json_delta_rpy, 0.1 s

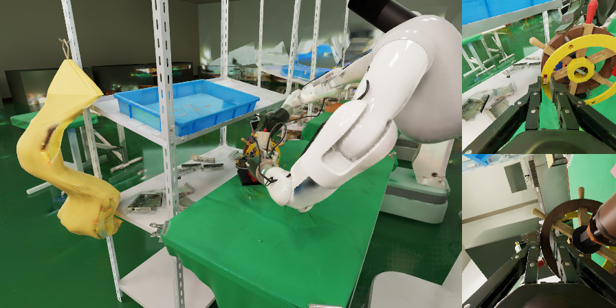R 426 75 235, 7 98 -20, -23 -18 -96, 16. L 423 144 183, 64 -75 -17, -77 -63 -14, 14. Camera 2 988 551, 47 -81 -35, -86 -51 0

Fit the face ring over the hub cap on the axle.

{"right": {"grip": 0.00}, "left": {"position": {"x": 1.0, "y": -1.3, "z": -0.2}, "grip": 0.00}}
